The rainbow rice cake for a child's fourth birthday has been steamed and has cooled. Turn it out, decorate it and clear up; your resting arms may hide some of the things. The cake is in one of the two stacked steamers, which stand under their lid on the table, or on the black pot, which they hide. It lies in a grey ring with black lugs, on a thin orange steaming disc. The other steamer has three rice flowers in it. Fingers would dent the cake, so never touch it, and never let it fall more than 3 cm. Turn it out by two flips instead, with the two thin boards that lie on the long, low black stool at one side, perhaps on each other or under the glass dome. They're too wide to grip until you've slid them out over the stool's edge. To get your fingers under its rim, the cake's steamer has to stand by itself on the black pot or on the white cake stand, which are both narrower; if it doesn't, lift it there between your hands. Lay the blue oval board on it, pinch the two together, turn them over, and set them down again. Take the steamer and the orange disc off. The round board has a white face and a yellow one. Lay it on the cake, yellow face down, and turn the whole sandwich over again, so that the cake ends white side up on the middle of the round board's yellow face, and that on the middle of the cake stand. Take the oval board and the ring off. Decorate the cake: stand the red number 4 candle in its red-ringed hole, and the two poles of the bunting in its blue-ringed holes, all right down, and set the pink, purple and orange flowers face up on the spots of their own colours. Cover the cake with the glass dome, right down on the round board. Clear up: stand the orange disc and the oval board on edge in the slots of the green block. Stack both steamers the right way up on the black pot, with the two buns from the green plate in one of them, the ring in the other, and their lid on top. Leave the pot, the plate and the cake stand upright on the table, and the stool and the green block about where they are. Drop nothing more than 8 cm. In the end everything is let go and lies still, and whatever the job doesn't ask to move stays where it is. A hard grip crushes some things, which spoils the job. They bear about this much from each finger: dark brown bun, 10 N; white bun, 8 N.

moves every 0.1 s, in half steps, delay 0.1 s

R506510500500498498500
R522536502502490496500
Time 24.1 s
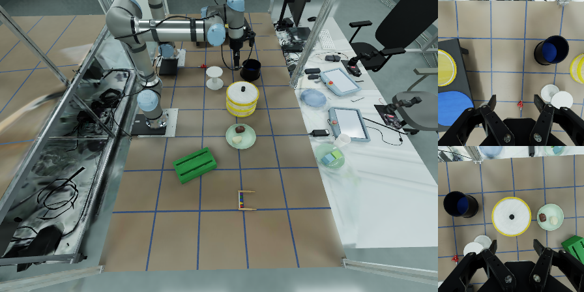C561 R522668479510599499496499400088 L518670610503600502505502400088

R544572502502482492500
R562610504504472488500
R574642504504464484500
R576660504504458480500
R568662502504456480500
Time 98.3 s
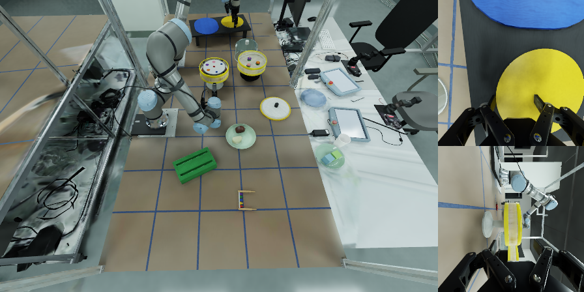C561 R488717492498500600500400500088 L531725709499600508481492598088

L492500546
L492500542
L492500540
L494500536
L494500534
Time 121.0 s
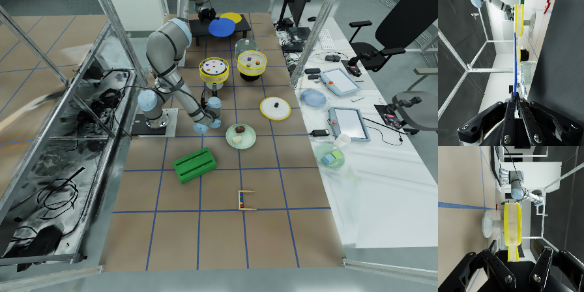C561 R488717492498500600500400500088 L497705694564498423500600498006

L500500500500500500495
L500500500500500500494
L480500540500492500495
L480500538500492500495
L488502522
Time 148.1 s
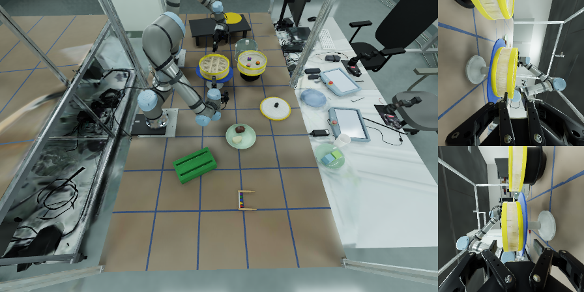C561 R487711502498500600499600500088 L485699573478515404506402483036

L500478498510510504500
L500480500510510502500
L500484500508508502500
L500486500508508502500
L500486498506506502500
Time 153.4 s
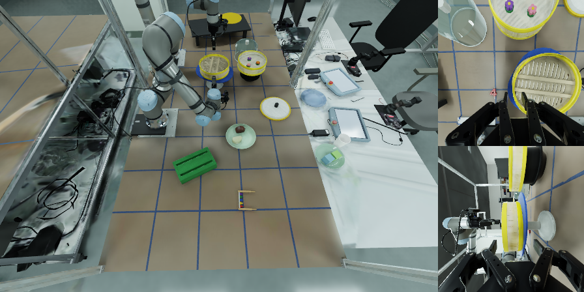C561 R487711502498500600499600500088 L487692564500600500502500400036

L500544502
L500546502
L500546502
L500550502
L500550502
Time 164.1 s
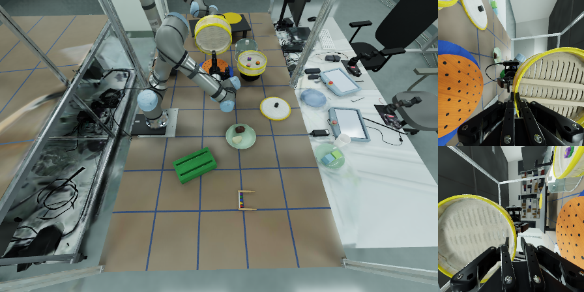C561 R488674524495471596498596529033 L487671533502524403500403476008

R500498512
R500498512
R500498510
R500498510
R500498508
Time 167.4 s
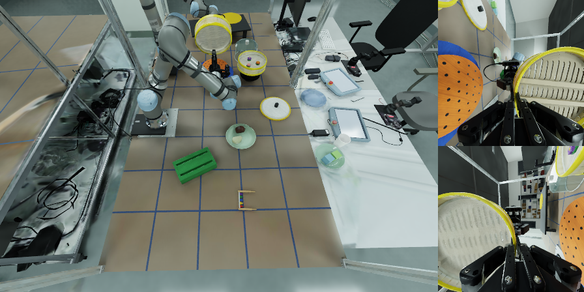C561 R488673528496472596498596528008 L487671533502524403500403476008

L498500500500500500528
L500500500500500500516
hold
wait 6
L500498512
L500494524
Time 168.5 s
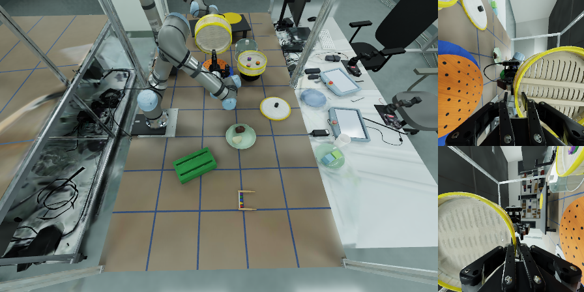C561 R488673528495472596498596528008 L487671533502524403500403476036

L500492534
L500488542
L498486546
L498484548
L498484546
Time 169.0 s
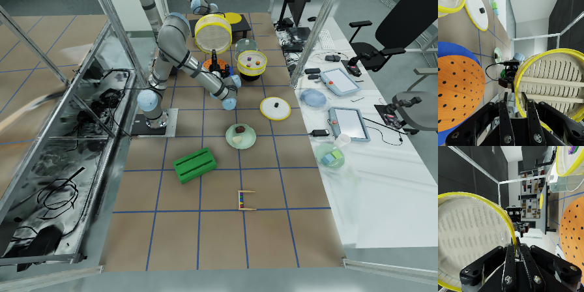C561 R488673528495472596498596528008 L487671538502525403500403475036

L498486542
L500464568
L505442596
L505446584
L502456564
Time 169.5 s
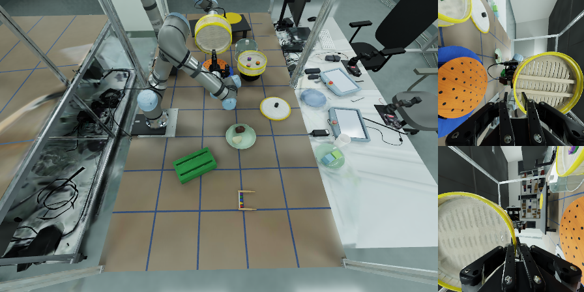C561 R488673528495472596498596528008 L487667547502525403500403475036

L500470538
L500484518
L500490508
L500494504
L500496502
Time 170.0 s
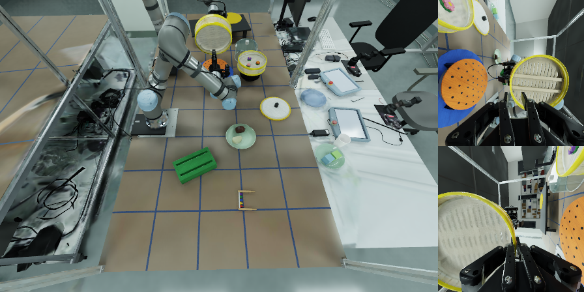C561 R488673528495472596498596528008 L487663553502524403500403476036

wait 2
L512498512500498500500
L544496542498492500500
L593498591496482500500
L647502657494472500500
L693508733490460500500
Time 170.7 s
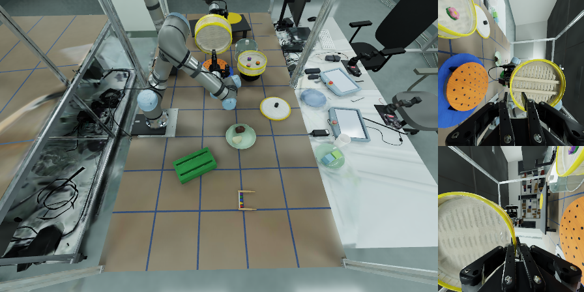C561 R488673528495472596498596528008 L492662558505524403501403476036

L663508703492466500500
L680520767490458500500
L629518707492468500500
L646532785490458498500
L605528725492468498500
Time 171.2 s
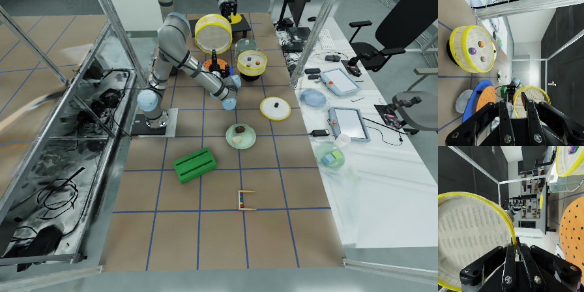C561 R488673528495472596498596528008 L518664591523520405505402481036

L614546817490456496500
L582538752492466498500
L578562846490454496500
L552550772492464496500
L533540704494472498500
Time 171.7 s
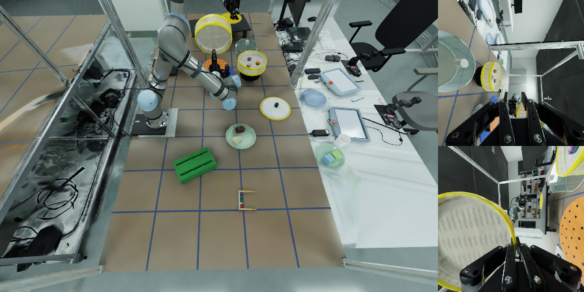C561 R488673528495472596498596528008 L533670633542515411507401487036

L516562780492462496500
L507550720494470496500
L482582828492456494500
L480568762494464496500
L479552700496474496500
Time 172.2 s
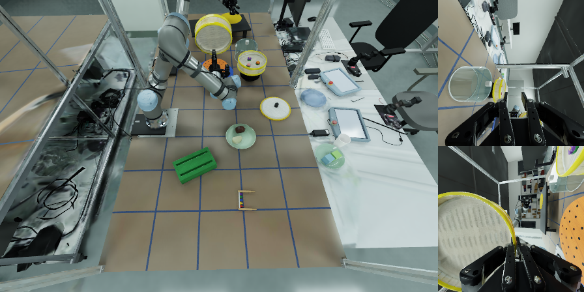C561 R488673528495472596498596528008 L536678672558511419507401492036

L448576762494464494500
L453562702496472496500
L410594785494460494500
L423576724494468494500
L384598773494460492500
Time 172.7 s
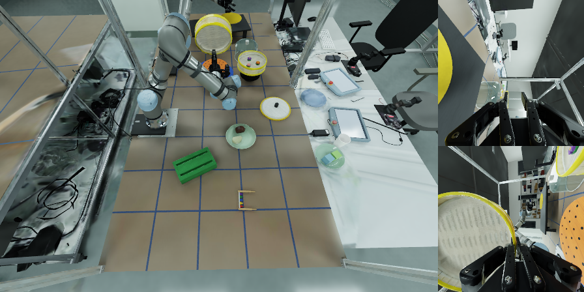C561 R488673528495472596498596528008 L530688708572507430505400495036

L405576705496468494500
L373594729496464494500
L401572669496472496500
L381582679496470494500
L379580667496470494500
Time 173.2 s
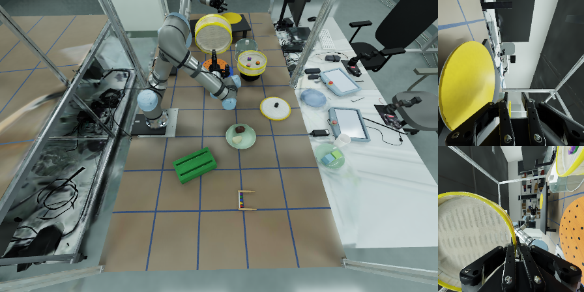C561 R488673528495472596498596528008 L514701742583503444502400498036

L393570639496474494500
L421550598498482496500
L450532560498488498500
L474518532500494500500
L488510516
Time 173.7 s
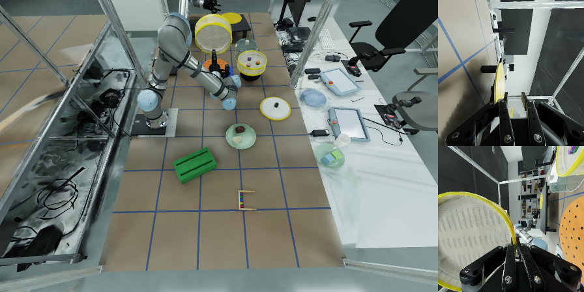C561 R488673528495472596498596528008 L500709761589500454500400500036

L496506508
L498504504
L500504502
hold
hold
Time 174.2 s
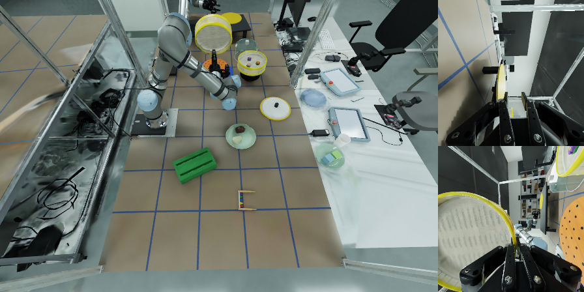C561 R488673528495472596498596528008 L499710762589500455500400500036

hold
R500500500498490534492
R500500500496480568492
R500500500495470600492
R500500500495464622492
R500500500495460634492
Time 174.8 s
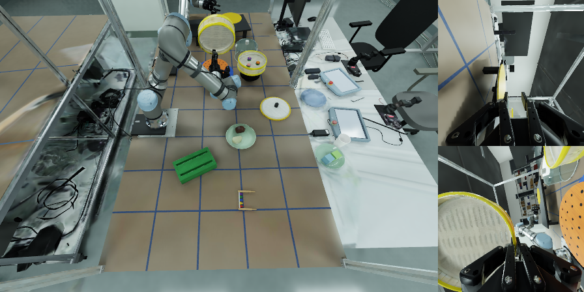C561 R488673528495472596474593526008 L499710762589500455500400500036

R500500500495458638492
R498500498495458642492
R498500500493458642492
R498500500495468608492
R498500500496478574492
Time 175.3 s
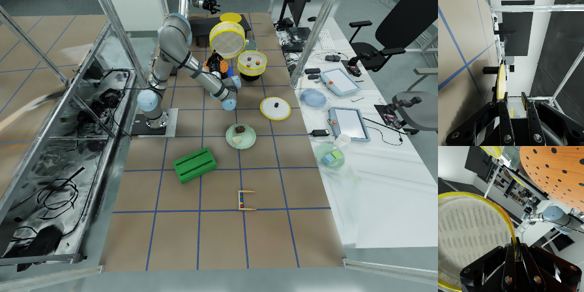C561 R488673528496471596415552512008 L499710762589500455500400500036

R500498500498488542492
R500498500500494520492
R500498500500496510492
R498498500500498502492
R496490498504494496492
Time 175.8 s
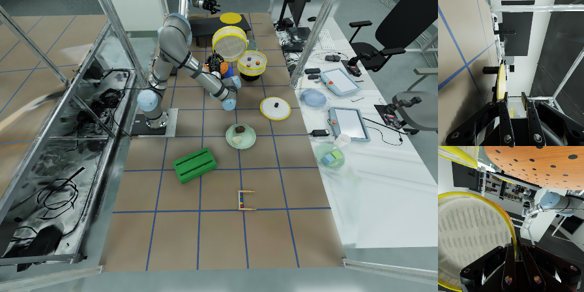C561 R488673528496472596405530505008 L499710762589500455500400500036

R492480498508488486492
R486470494512480476492
R478462492514470466492
R468458486516460456492
R458460480514448446492
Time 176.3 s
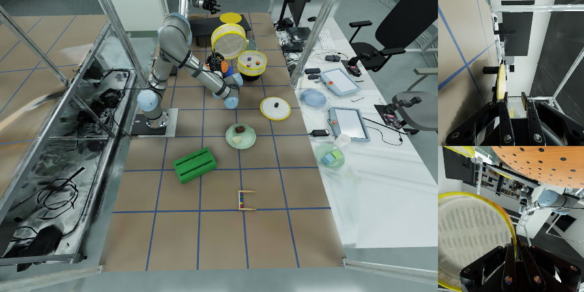C561 R486670528486468594407537499008 L499710762589500455500400500036

R452470472510438436492
R450488462504428428492
R458510450492420420492
R474534438479414414492
R500556428463414406492
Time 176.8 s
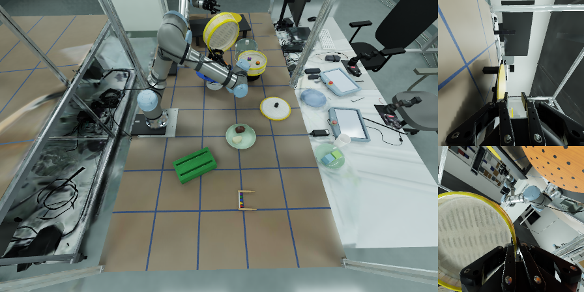C561 R480666523447475581429565474008 L499710762589500455500400500036

R538572418449416400492
R581578412435424392492
R631574409425436386492
R677556411419450382492
R715528415417466378492
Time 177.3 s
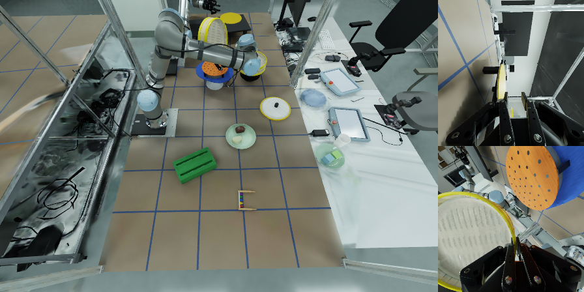C561 R485677511419529550487575435008 L499710762589500455500400500036

R744492423417482378492
R758452430423498378492
R702448451443504408492
R698420457451510412492
R686400463457516416492
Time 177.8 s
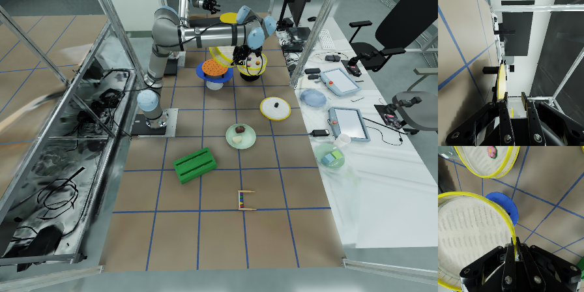C561 R519678500450585518530537412008 L499710762589500455500400500036

R680384467462520418492
R666376471468520422492
R638382477476520432492
R600404483484516450492
R564432490490510466492
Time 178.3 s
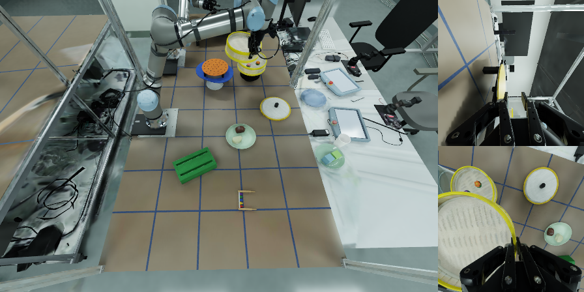C561 R544663495488599503531507405008 L499710762589500455500400500036

R536456496494506480492
R518474498496502490492
R508484500498502494492
R504490500
R502494500
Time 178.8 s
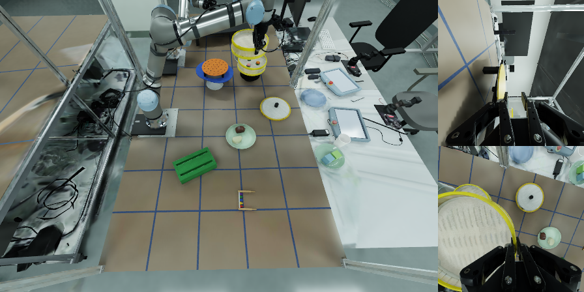C561 R550657494499600500528500404008 L499710762589500455500400500036

R500494502
R500494502
R498496502
R498496500
R498496500
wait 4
R504510496
R516542482
R532590460
R544646430
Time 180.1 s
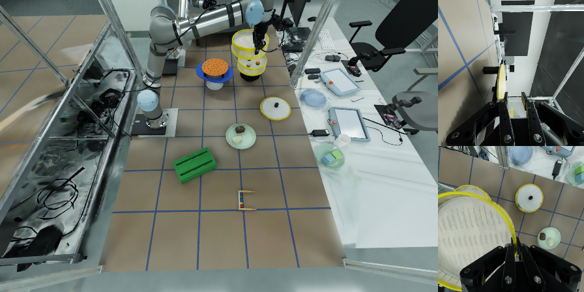C561 R551658493500600500528500404008 L499710762589500455500400500036

R545700402
R537748378
R523704400
R505724388
R481738380
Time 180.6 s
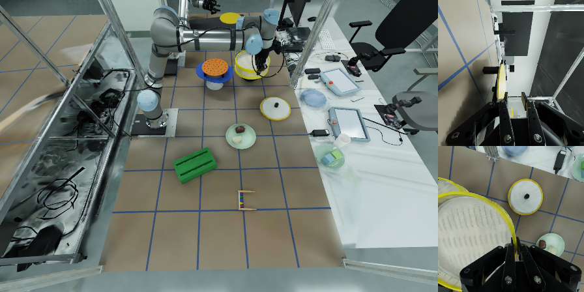C561 R557685480500600500528500404008 L499710762589500455500400500036

R479690404
R459704398
R441702398
R427700400
R421680410
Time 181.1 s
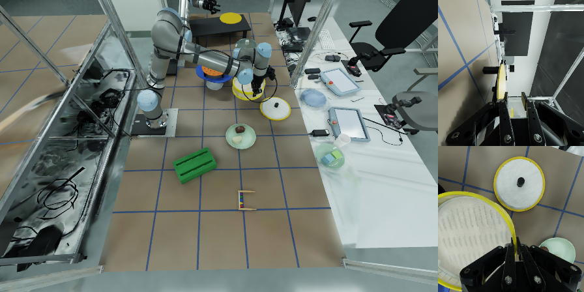C561 R553716464500600500528500404008 L499710762589500455500400500036

R432640430
R452594454
R470558474
R484532486
R492518494
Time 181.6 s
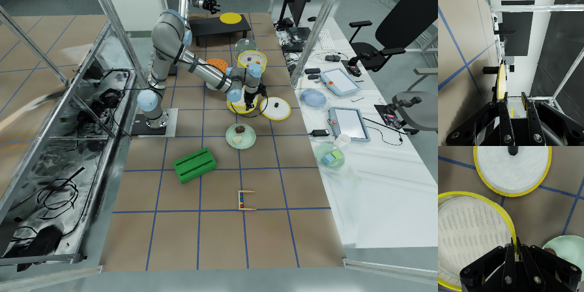C561 R544735454500600500528499404008 L499710762589500455500400500036

R496512498
R498508498
R498508500
R500506500
R500504500
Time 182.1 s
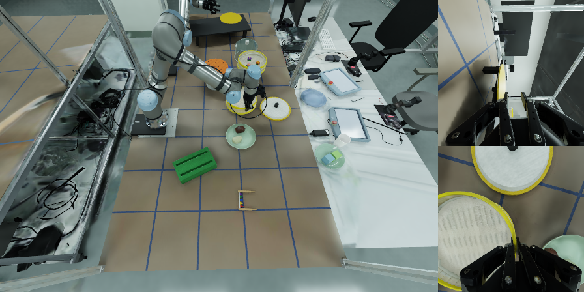C561 R544736454500600500528500404008 L499710762589500455500400500036

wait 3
R500514498502500502492
R498526498
R498534498504500504492
R500534498
R498532498
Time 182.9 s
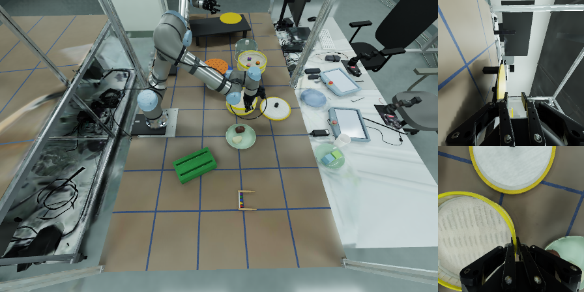C561 R544739454499600501528501404008 L499710762589500455500400500036

R498522500
R498514500
R500508500500500500525
R500504500500500500525
R500502500500500500525
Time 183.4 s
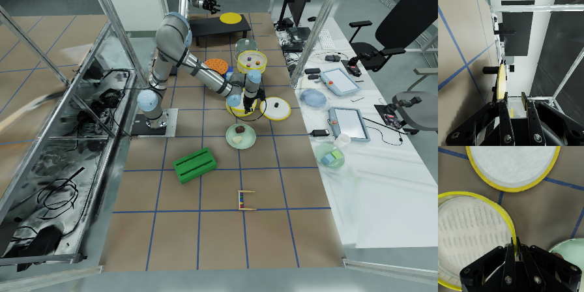C561 R543742454498600502528502404008 L499710762589500455500400500036

R500502500500500500525
R500502500500500500513
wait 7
R498454500
R498410500
R498386500510496508487
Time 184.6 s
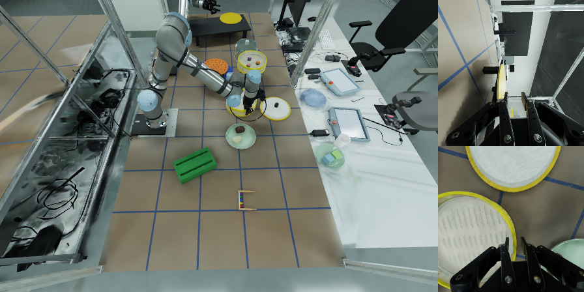C561 R543741454498600502528502404033 L499710762589500455500400500036

R500372500520492516487
R500376502530488524487
R498382502536488528490
R500410502530490522500
R500436502520494516500
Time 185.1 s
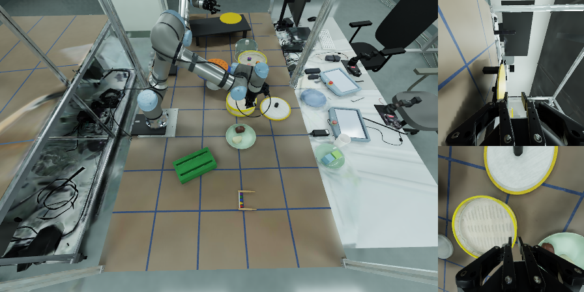C561 R543724454489599512531515406020 L499710762589500455500400500036

R500464502512496510500
R500482502506498504500
R500490500
R502494500
R502496500
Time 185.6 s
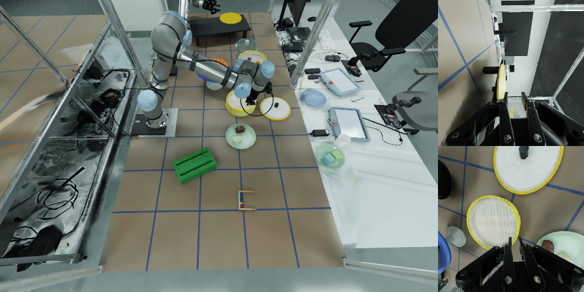C561 R543719454483597518532523408020 L499710762589500455500400500036

R502496500
R502496500
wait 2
R490502506504498502500
R462512522514494510500
R420526548530490520500
R370536579550484530500
R327534611572482538500
R295522639592486541500
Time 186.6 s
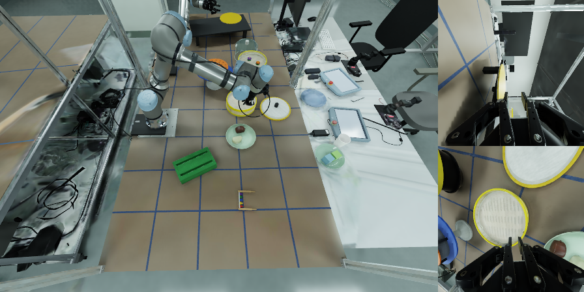C561 R535721459476593528533536413020 L499710762589500455500400500036

R281500659608494543500
R331490629588498533500
R339466633594510529500
R355446635596522525500
R367428639602538523500
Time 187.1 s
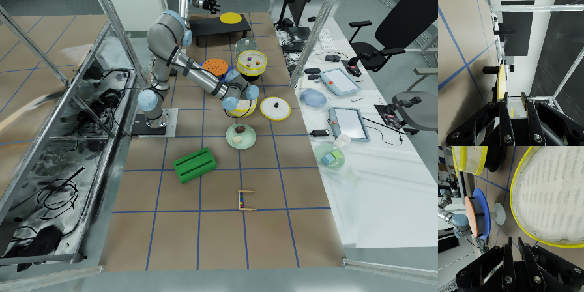C561 R506722480458562566525578443020 L499710762589500455500400500036

R389418633602552521500
R419418616592564517500
R449428594578568516500
R472442572560568514500
R488460550544560512500
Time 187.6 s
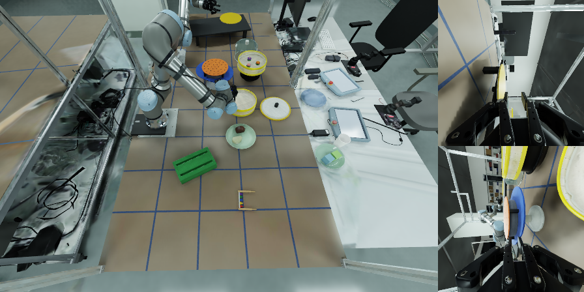C561 R490710499475516595506599485020 L499710762589500455500400500036

R496476532528546510500
R498486518516530506500
R498494510508518504500
R498496504504510502500
hold
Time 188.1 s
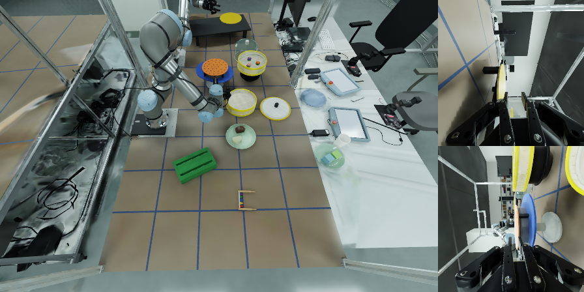C561 R489706504497500600500600500020 L499710762589500455500400500036

hold
hold
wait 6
R500506512
R500510524
R500514534
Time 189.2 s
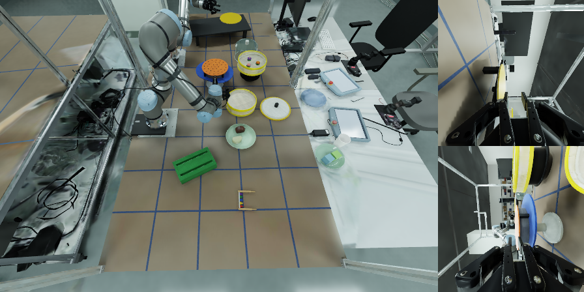C561 R489706504499500600500600500020 L499710762589500455500400500036

R500516542
R500518544
R500518546
R500520546
R500516538
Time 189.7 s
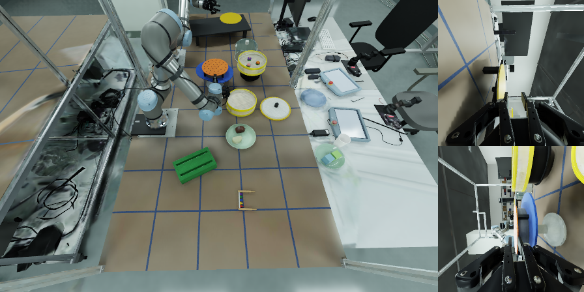C561 R489708510498500600500600500020 L499710762589500455500400500036

R500512526
R500508516
R500504508500500500481
R498504504500500500481
R498502502500500500481
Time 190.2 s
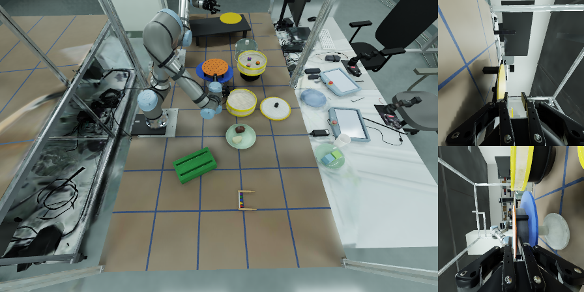C561 R489710514498500600500600500020 L499710762589500455500400500036

hold
R500502502500498500495
hold
hold
hold
hold
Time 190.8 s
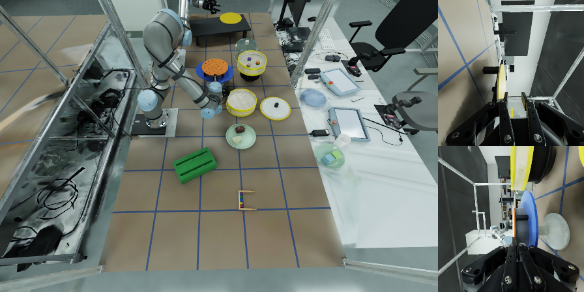C561 R489710514498500600500600500003 L499710762589500455500400500036

hold
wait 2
R500460500
R500420500
R494402470496502486497
R490396440492500472497
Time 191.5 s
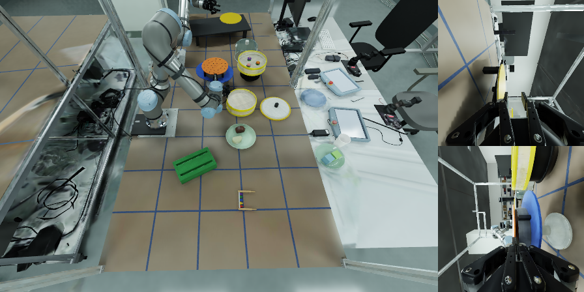C561 R489706514497500600500600500003 L499710762589500455500400500036

R485402412486500460497
R481410394482500454497
R477416386476500450497
R477418380472500450497
R477420378468500450497
